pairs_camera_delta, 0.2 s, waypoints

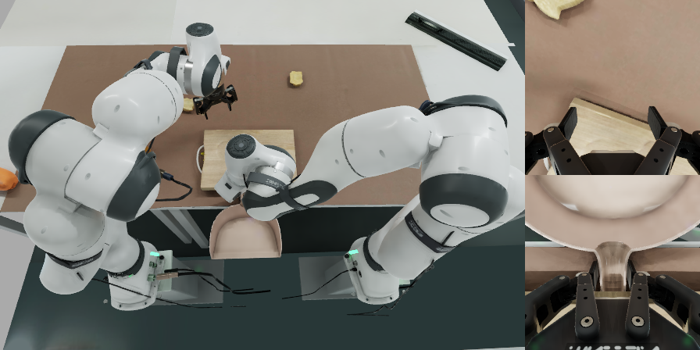R -57 75 970, -2 43 90, -100 1 -2, 40. L -160 -223 1023, 0 42 91, 91 -38 18, 87. Camera 920, 2 -43 -90

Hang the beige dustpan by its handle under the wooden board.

R: position x=+2 y=+3 z=-2 rotation rx=-0.1 ry=+0.3 rz=-0.1 grip=-40 | L: position x=-54 y=-35 z=+15 rotation rx=-0.2 ry=-11.6 rz=-21.6 grip=+1
